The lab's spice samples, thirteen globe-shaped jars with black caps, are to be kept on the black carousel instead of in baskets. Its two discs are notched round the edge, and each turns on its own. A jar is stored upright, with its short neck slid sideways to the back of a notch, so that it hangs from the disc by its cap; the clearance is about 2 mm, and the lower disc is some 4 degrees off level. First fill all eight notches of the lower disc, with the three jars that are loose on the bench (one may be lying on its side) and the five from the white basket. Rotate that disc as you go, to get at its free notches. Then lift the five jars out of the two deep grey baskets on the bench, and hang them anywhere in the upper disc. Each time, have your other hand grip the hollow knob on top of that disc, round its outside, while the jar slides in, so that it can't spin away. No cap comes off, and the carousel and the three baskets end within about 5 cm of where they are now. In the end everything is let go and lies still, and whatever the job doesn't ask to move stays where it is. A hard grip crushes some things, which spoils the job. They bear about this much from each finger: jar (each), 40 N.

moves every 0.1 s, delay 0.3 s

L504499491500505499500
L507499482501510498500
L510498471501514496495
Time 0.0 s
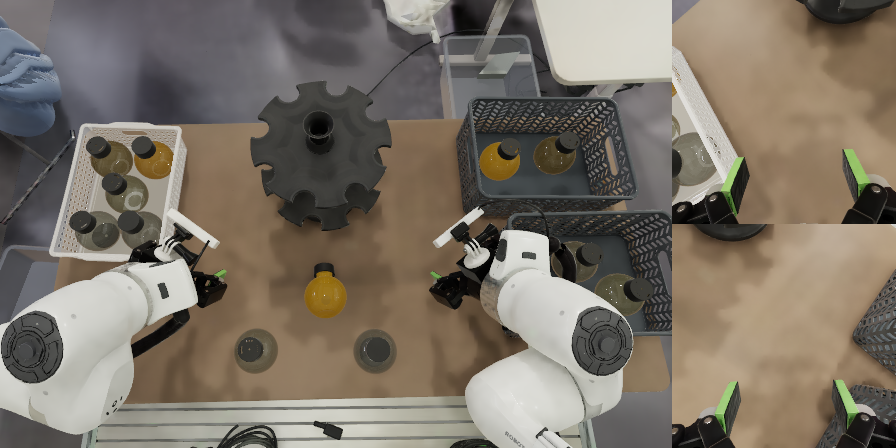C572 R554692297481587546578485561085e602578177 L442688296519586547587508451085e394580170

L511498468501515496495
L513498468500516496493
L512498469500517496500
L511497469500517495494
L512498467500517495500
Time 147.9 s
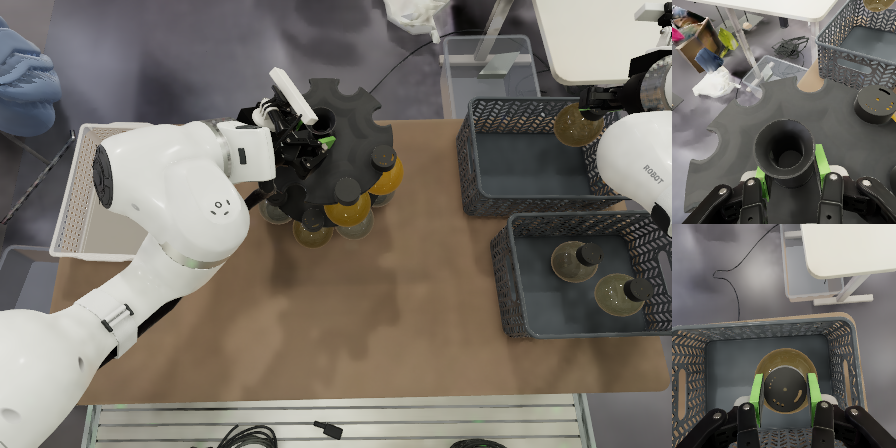C572 R614659358502588548600500496041e606585211 L496657343567557548558502418038e413589210

R466493490500490500490 L502500500500516500490
R467499491500490500490 L502500500500515501490
R467501492501490501490 L502500499500515501490
R467499491501491501490 L502500500500515501490
R467499491501490500490 L502500500500514500490
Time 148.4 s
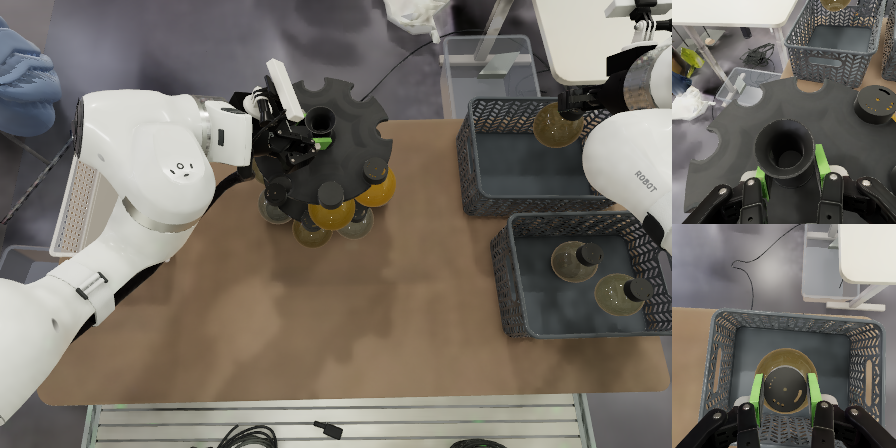C572 R600655354495588547599499511041e603583206 L496657343576557531536502407038e411591215

R467499492501490500490 L502500500500512500490
R467499492500490500490 L502500500500511500490
R467499491500490500490 L502500500500506500490
R467499491500490500490 L502500500
R467499491501490501490 L502500499
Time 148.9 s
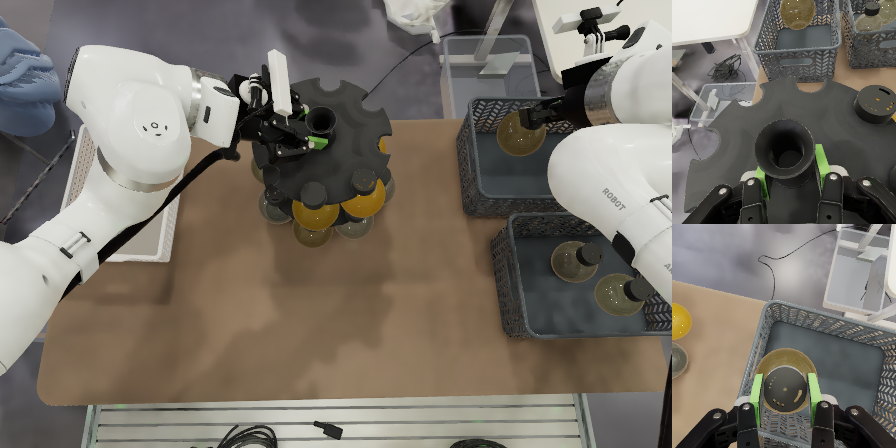C572 R582655350487588546596499529041e601582203 L496657343581558512513503401038e410595222

R468499491501490501490 L502500499
R467499491501490500490 L502500499
R467500491500490500490
R467501491500490500490
R468500492500490500490
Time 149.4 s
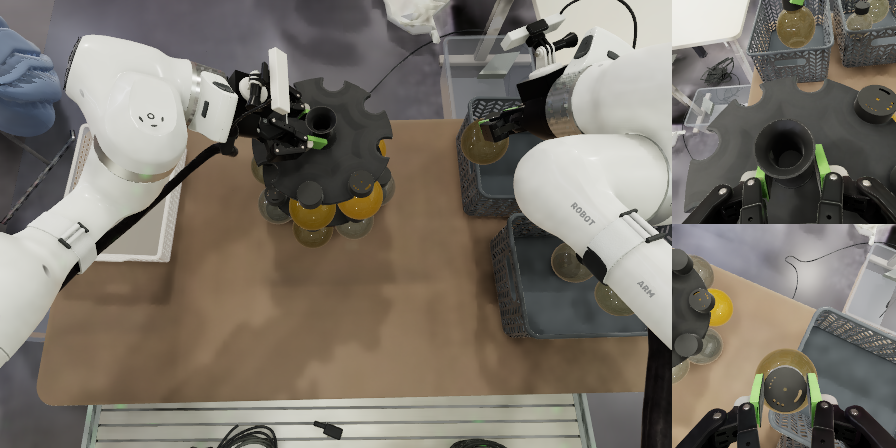C572 R565655345479588543589499546041e599582201 L496657343581558509509503400038e410597224

R467501493501490500490
R468501493500490501490
R481501496500494501490
R485501497500495501490
R484501496500495500490
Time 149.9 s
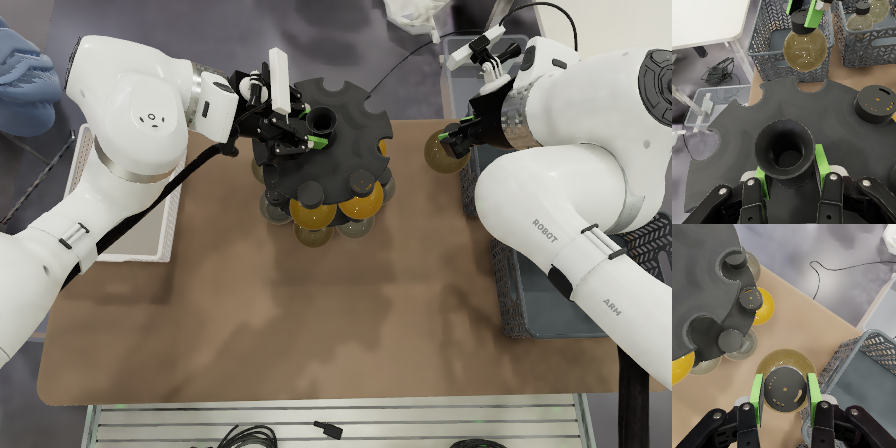C572 R548656340472588539579498561041e597582201 L496657343581558509509503400038e410597223

R481501496500495500490
R486500497501496500490
R494500499
R493501499500498500490
R493500499500497500490
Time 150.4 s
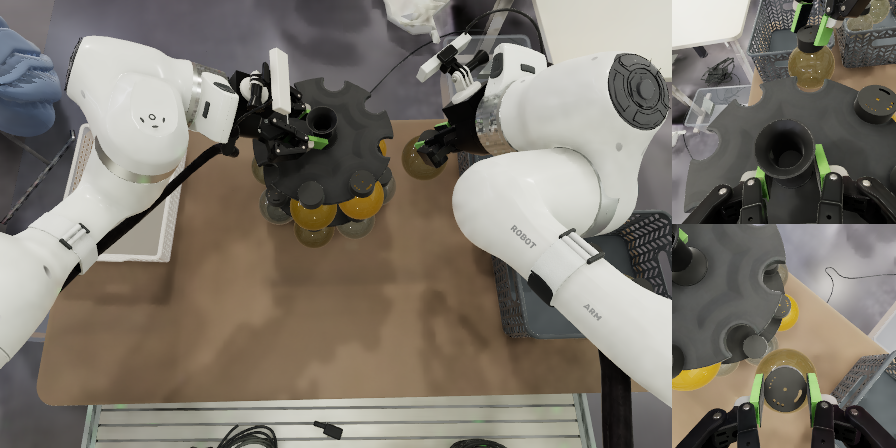C572 R539656338468588536573498568041e596582202 L496657343581558509509503400038e410597223

R491500499
R493500499500498501490
R492501498500498501490
R492500498500497500490
R495499499
